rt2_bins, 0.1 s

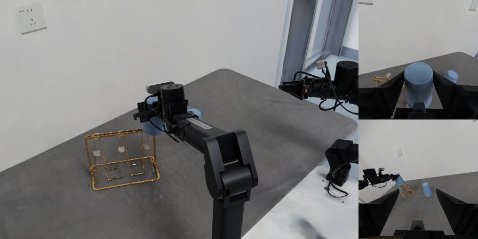R 218 -232 315, 92 39 -10, 34 -88 -34, 90. L 474 111 284, 91 -31 -28, -32 -95 -1, 62. Camera -265 710 859, 60 -58 -56, -70 -71 -1

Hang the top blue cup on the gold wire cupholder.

0 128 128 128 128 128 128 0 127 132 128 128 128 126 195
